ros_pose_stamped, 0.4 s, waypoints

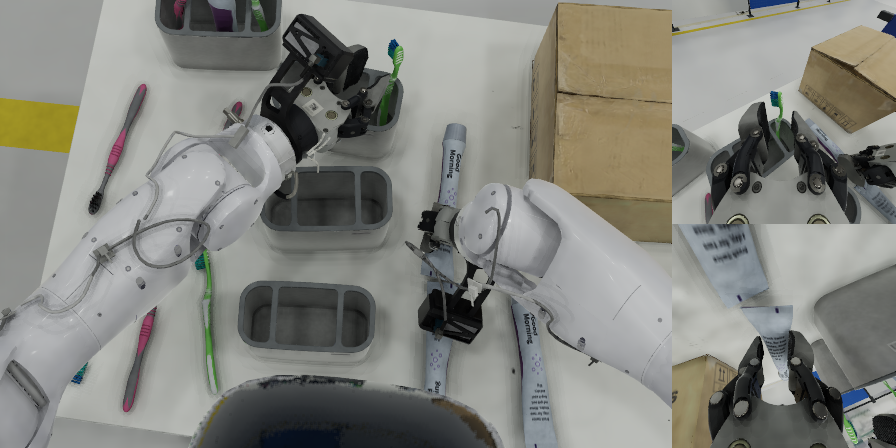R 486 -99 44, 22 28 -93, 13 94 31, 30. L 624 6 187, 72 -65 -26, -64 -76 12, 29. Camera 143 -5 1283, 27 3 -96, 11 -99 0
right_pose: {position: {x: 0.4864, y: -0.0995, z: 0.0443}, orientation: {x: 0.084, y: 0.980, z: 0.151, w: 0.099}}
right_gripper: {position: 0.0299}
left_pose: {position: {x: 0.6237, y: 0.0063, z: 0.1871}, orientation: {x: 0.758, y: -0.239, z: 0.552, w: 0.252}}
left_gripper: {position: 0.0287}

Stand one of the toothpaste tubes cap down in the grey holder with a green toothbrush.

right_pose: {position: {x: 0.4592, y: -0.0711, z: 0.1317}, orientation: {x: 0.190, y: 0.937, z: 0.280, w: 0.089}}
right_gripper: {position: 0.0000}
left_pose: {position: {x: 0.5815, y: 0.0671, z: 0.1903}, orientation: {x: 0.746, y: -0.377, z: 0.516, w: 0.187}}
left_gripper: {position: 0.0292}
